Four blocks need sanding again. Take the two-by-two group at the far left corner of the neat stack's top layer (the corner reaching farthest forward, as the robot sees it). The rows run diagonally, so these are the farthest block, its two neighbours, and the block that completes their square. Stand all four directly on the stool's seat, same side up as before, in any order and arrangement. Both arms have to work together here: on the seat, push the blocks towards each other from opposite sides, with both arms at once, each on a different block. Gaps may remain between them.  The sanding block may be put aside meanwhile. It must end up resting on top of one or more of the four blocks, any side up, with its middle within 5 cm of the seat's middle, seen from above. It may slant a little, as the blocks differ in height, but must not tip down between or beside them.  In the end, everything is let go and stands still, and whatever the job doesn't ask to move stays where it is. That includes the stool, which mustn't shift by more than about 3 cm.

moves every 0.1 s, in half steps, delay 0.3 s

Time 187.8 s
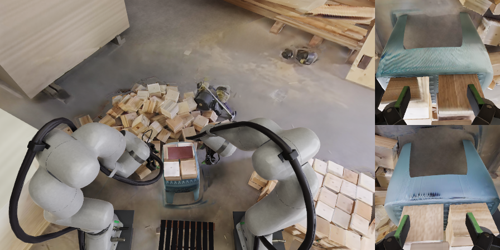C557 R528796388457590496509500400091e579651321 L464796381543590505490499600091e412649315

R545488476 L452492477
R542494480 L456498481
R540492482 L459498484
R536490486 L463494486
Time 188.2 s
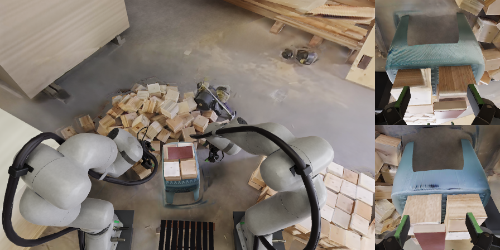C557 R531791387456590497509501400091e583648314 L460790379543590506490498599091e410646303

R525486491 L473490491
R513486493 L486488497
R502490496 L496490500
R496498500 L502494502
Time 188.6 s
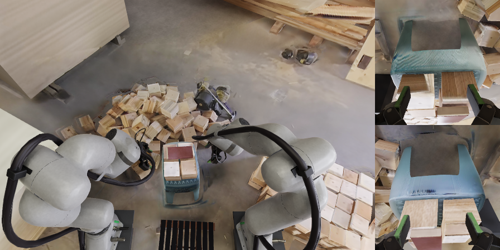C557 R535791386458591496510500400091e584648312 L456791377541591505490499599091e410646301

R496504502 L506500503
R496506504 L506504501
R496508504 L506506501
R496508504 L506506501
